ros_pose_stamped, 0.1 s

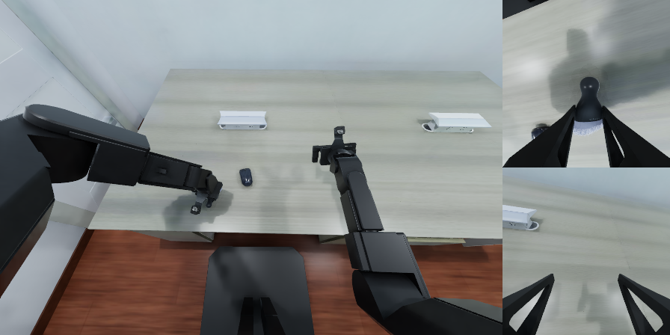R 611 -278 172, 84 -11 -53, -2 -99 16, 99. L 459 194 44, 1 -2 -100, 29 96 -1, 40. Base. Camera 219 27 679, 51 0 -86, 0 -100 0
right_pose: {position: {x: 0.6110, y: -0.2779, z: 0.1723}, orientation: {x: 0.875, y: 0.027, z: 0.478, w: 0.075}}
right_gripper: {position: 0.0990}
left_pose: {position: {x: 0.4592, y: 0.1941, z: 0.0438}, orientation: {x: 0.146, y: 0.989, z: -0.008, w: 0.004}}
left_gripper: {position: 0.0403}
base: {forward: 0.0000, left: 0.0000, turn_left: 0.000}

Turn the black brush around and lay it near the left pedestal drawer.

left_pose: {position: {x: 0.4651, y: 0.2103, z: 0.0391}, orientation: {x: 0.196, y: 0.981, z: -0.004, w: 0.005}}
left_gripper: {position: 0.0000}
